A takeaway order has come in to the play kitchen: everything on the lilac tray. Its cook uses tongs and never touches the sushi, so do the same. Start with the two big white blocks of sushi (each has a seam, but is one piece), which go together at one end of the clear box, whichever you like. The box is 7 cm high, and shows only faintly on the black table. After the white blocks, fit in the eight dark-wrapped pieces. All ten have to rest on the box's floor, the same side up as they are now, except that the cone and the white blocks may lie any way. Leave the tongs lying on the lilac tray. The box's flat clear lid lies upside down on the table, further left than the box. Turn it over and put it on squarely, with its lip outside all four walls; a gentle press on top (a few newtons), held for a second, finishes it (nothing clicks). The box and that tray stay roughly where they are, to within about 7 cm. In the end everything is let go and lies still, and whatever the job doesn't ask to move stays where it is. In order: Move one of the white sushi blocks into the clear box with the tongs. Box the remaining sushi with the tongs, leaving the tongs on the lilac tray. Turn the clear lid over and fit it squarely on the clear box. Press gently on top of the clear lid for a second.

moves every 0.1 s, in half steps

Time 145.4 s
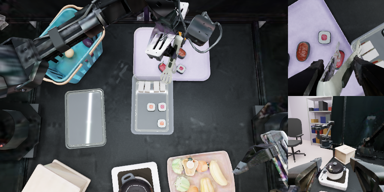C579 R543602221406500465535503406056 L521627303541589479451503413029

L500490500
L500490500
L500490500
L498492499
L498494499
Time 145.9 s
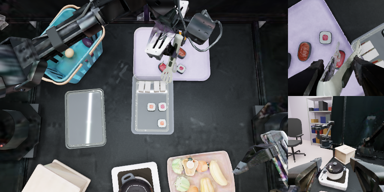C579 R543602221406500465535503406056 L521626303542588480451504413029

L498498499
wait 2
L500504500
L492504488
L487502475
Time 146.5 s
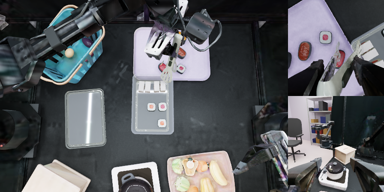C579 R543602221406500465535503406056 L521625303543588480451504413029

L482504466
L482508460
L483510453
L484510449
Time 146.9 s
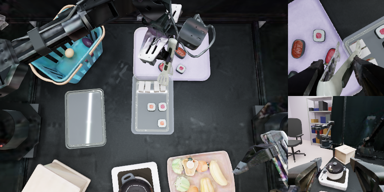C579 R543602221406500465535503406056 L517624299544588481452505412029

L483512450
L483512453
L490514462
L495514475
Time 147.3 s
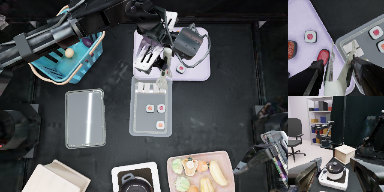C579 R543602221406500465535503406056 L515623294544588481452505412029

L499516480
L500514484
L500514484
L500514484
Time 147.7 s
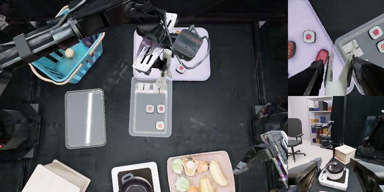C579 R543602221406500465535503406056 L515624294544588481452505413029

L501512487
L501508490
L501506496
L500506500
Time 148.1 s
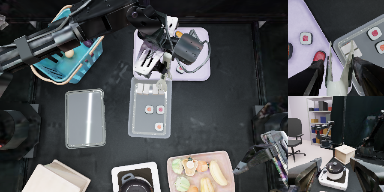C579 R543602221406500465535503406056 L515625292543588480451504413029

L499506502
L499506502
L502502501
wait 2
L497500495
L492500488
L487500478
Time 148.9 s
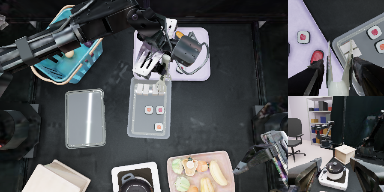C579 R543602221406500465535503406056 L514626291542589480451504413029

L486492474
L485492471
L484492473
L484492473
